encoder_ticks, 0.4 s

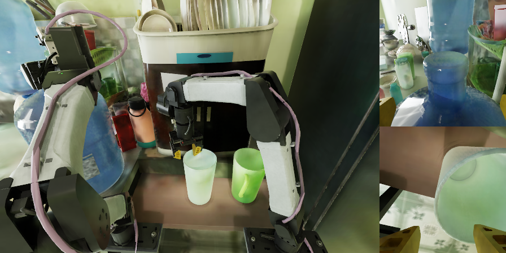R joints 53 110 100 -81 0 34, 214 57 156, -1 -1 -100, 33 -94 1, 49. L joints 19 47 66 -19 -38 0, 210 414 460, 53 85 -1, 85 -53 0, 94. Camera -259 1 559, 85 8 -52, 7 -100 -3
2655,3302,3186,1129,2045,2429,49,2268,2587,2802,1829,1611,2048,94

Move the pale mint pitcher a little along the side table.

2662,3320,3015,1330,2046,2437,48,2268,2587,2802,1829,1611,2048,94
